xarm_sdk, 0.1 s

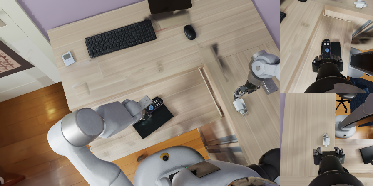R 281 -405 175, -17 -1 -98, -2 100 0, 73. L 396 49 87, 10 -33 -94, -96 -29 0, 48. Camera 196 171 1302, 24 -10 -97, -36 -93 1
right.set_servo_cartesian([281.5, -404.6, 174.6, -179.9, -10.1, -179.0])
right.set_gripper_position(614)
left.set_servo_cartesian([395.7, 49.4, 86.7, 179.9, -20.2, -72.9])
left.set_gripper_position(397)

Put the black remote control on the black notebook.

right.set_servo_cartesian([281.5, -404.6, 174.6, -179.9, -10.1, -178.9])
right.set_gripper_position(622)
left.set_servo_cartesian([396.0, 48.4, 70.2, 179.9, -20.1, -73.7])
left.set_gripper_position(32)
